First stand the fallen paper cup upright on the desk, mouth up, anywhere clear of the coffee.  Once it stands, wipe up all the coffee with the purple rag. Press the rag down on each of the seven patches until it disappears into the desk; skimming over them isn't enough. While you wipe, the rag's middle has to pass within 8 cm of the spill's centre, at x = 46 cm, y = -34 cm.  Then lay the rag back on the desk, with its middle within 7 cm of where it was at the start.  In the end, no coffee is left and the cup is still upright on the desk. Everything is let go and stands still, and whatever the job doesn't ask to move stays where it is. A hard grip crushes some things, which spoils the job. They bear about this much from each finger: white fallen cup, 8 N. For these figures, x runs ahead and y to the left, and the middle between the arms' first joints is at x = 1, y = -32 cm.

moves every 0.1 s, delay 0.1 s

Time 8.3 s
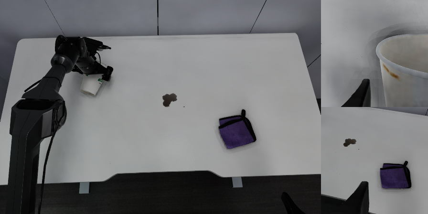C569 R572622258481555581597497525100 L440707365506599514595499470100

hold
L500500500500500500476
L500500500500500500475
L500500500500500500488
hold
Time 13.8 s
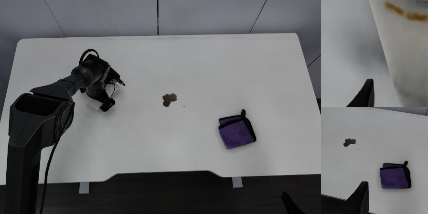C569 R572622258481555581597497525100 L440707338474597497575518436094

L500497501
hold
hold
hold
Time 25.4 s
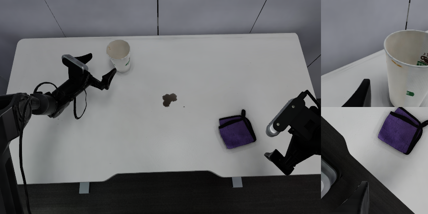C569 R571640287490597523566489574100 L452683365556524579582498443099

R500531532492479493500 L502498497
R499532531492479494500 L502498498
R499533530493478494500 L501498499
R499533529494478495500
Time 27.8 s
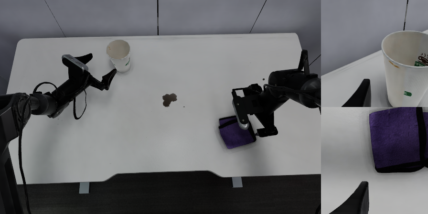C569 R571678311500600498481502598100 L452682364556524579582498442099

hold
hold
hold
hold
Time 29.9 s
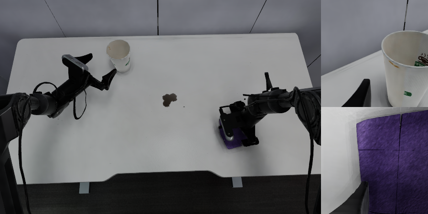C569 R570711312500600497478503598100 L452682364556524579582498442099

R500510501
R500509501
R500508501
R500507501
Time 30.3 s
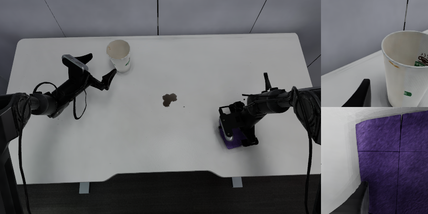C569 R570712312500600497478503598100 L452682364556524579582498442099

R500506501
R500506501
R500506501
R500506501
R500506501
R500506501
R500506501
R500506501
R500506501
R500506501
R500506501
R500505501501500500460
R500504501501500500460
R500505502502500500460
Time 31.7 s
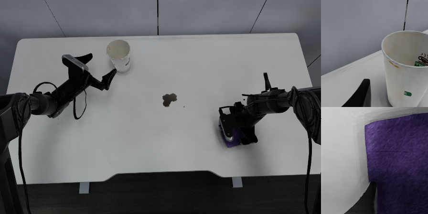C569 R570712311500600496478504597076 L452682364556524579582498442099

R499505503502500500460
R499505503502500500460
R500505503502500500464
R501506496500501500478
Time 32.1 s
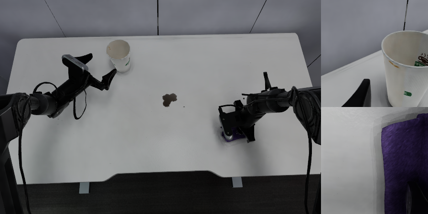C569 R570712313500600499478501597021 L452682364556524579582498442099

R501505495499501500482
R501504495499500500482
R501504495499500500483
R501504495
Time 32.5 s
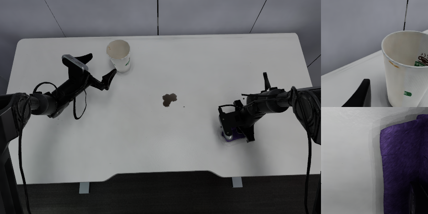C569 R570712313500600499478501597018 L452682364556524579582498442099

R501504495
R501504495
R501504495
R501504495
R501504495
R501504495
R501504495
R501504495
R501504495
R501504495
R500492496501502500490
R499479497502503500490
R496472501503511501490
R492466506503517501490
R489467511502522502490
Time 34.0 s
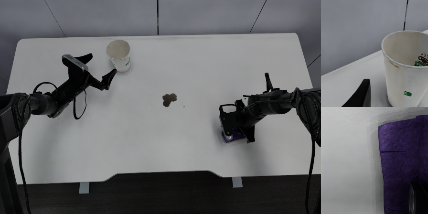C569 R569708313500600502483498599018 L452682364556524579582498442099

R486469512501524502490
R483472516501525502490
R480473520501525503490
R476476524502525503490
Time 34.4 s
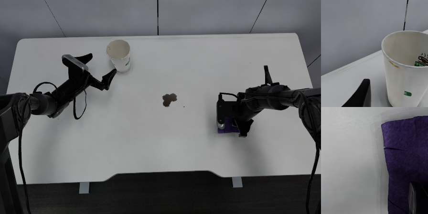C569 R564702317499600504508496600017 L452682364556524579582498442099

R474478526502525503490
R471481527501525504490
R471485527500524504490
R471490525499523504490
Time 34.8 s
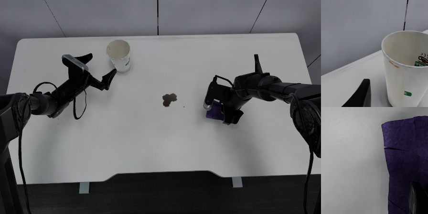C569 R555697327497600508534494594017 L452682364556524579582498442099

R471492525499522504490
R470493525500522505490
R470493525500521505490
R470493526500521505490
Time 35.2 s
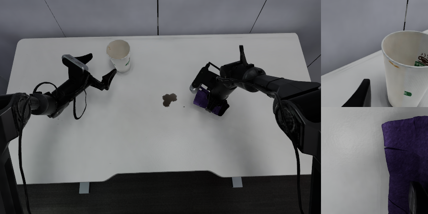C569 R545697336495599510555495584017 L452682364556524579582498442099

R471493525500520505490
R480493516500514504490
R483493514500512504490
R484493513500511504490
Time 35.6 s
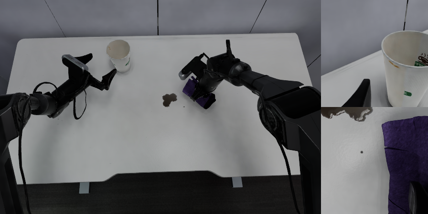C569 R537698343493599512569496572017 L452682364556524579582498442099

R483492514500512504490
R485491512500510503490
R487491509500508503490
R490491507500507502490
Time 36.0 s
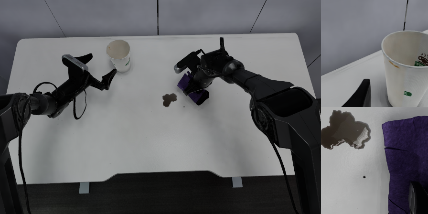C569 R532698348491599514576498564017 L452682364556524579582498442099

R491491506500506502490
R492491506500506502490
R492491507500505502490
R492491507500505502490
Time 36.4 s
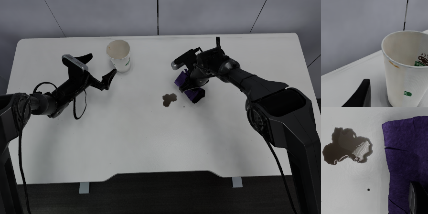C569 R529698350491598515580499560017 L452682364556524579582498442099

R494490505500504502490
R496490502500503501490
R497490501
R498490501
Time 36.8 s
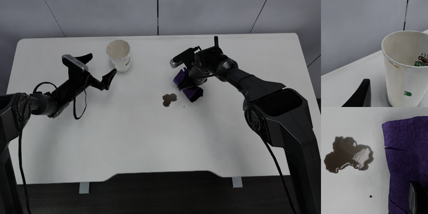C569 R528699351490598515582499557017 L452682364556524579582498442099

R498490501
R499490501
R499491501
R499492501
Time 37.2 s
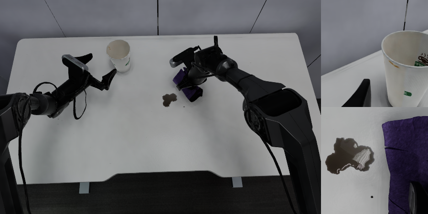C569 R528698351490598515582500557017 L452682364556524579582498442099

R498492502
R498494502
R499496502
hold
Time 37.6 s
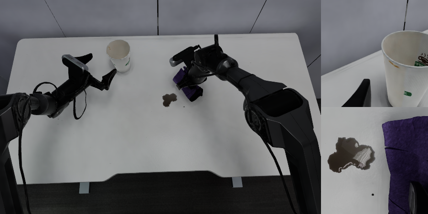C569 R528697351490598515583500556017 L452682364556524579582498442099

hold
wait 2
R496508503
R491515506
R486526507
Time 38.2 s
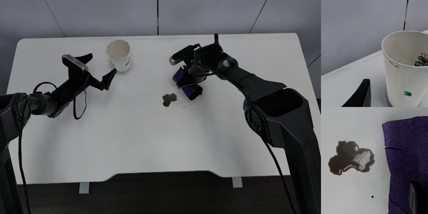C569 R527696352490598516583499556017 L452682364556524579582498442099

R483536504499500500490
R482539502
R481539501
R478534498500500500490
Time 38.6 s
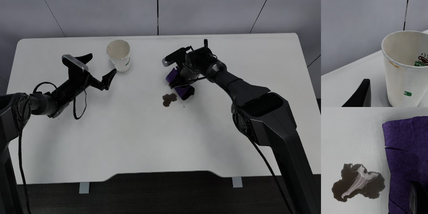C569 R521704355488598517583500556017 L452682364556524579582498442099

R475531493
R472527485500500500490
R470522481
R470516478501500500490
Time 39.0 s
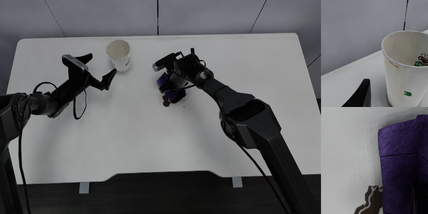C569 R512710354487597518583501556017 L452682364556524579582498442099

R471516475
R477516470
R481516465
R500516469
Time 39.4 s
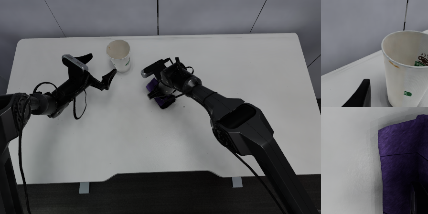C569 R502710347486597520583501555017 L452682364556524579582498442099

R517515474
R531515488
R538514500
R539513513
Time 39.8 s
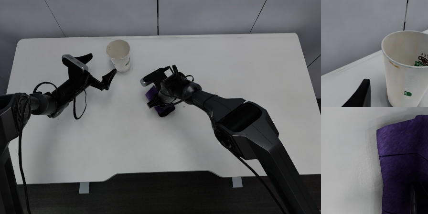C569 R504711341486597520583501556017 L452682364556524579582498442099

R539513520
R523513522
R507514521
R489514506498499498490
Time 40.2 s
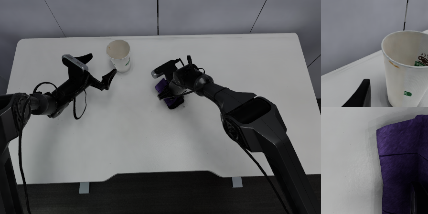C569 R511710349486597521584500555017 L452682364556524579582498442099

R479515493498499498490
R474516480498499498490
R472516472497499498490
R484517466497499497490
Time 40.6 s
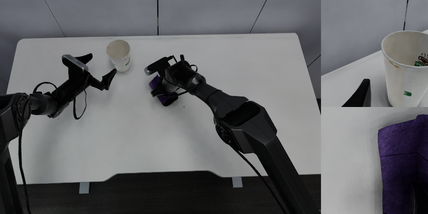C569 R504710350485596522583501555017 L452682364556524579582498442099

R496517462497500497490
R516516473498500497490
R530515486
R537514500
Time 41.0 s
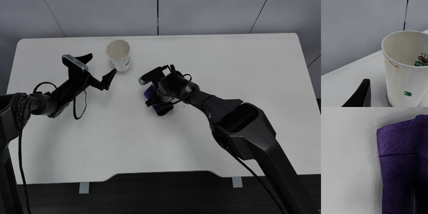C569 R502711341486597521584501555016 L452682364556524579582498442099

R542513508
R544511514
R544510515
R540503515
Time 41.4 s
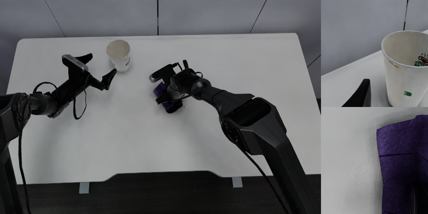C569 R511710345486597521583500555016 L452682364556524579582498442099

R537497514
R533484513
R529471514
R522464512
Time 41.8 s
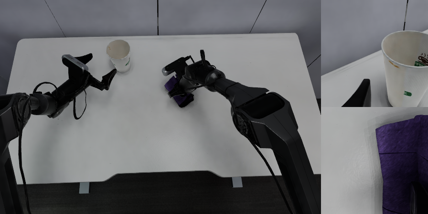C569 R522707350487597519583500555016 L452682364556524579582498442099

R516462510
R509476505
R506490502
R504499500
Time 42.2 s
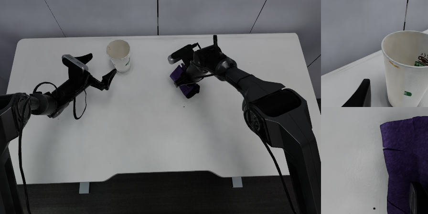C569 R525696354487597520583500555016 L452682364556524579582498442099

R504502500
R504502500
R504502500
R504502500
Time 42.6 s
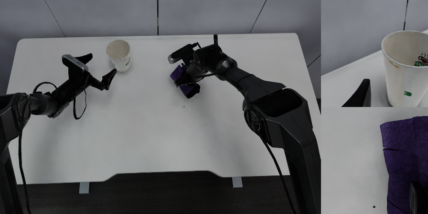C569 R526696353487597519583500556016 L452682364556524579582498442099

R503502500
R502502500
hold
hold
